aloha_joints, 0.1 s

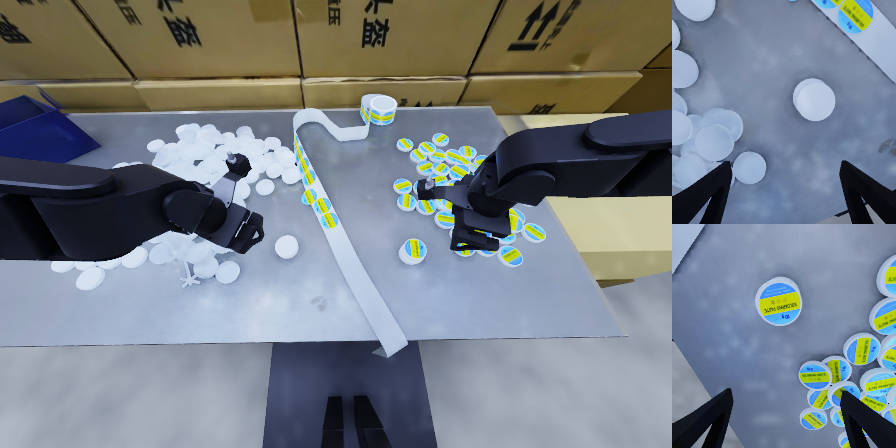R joints -87 55 113 -127 -73 -3 70, 401 -205 149, 1 1 -100, 95 -31 0, 77. L joints 85 -56 -115 139 92 57 -43, 413 206 154, 25 -13 -96, -45 -89 0, 76. Torso joints 77. Base. Camera 218 29 513, 49 -1 -87, -3 -100 -1
[1.482, -0.970, -2.007, 2.428, 1.603, 0.995, -0.745, 0.76, -1.511, 0.952, 1.977, -2.208, -1.277, -0.057, 1.224, 0.77, 0.077, 0.000, 0.000, 0.000]

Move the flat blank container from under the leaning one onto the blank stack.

[1.477, -0.977, -2.007, 2.435, 1.601, 0.995, -0.745, 0.78, -1.511, 0.952, 1.977, -2.208, -1.277, -0.057, 1.224, 0.78, 0.077, 0.000, 0.000, 0.000]
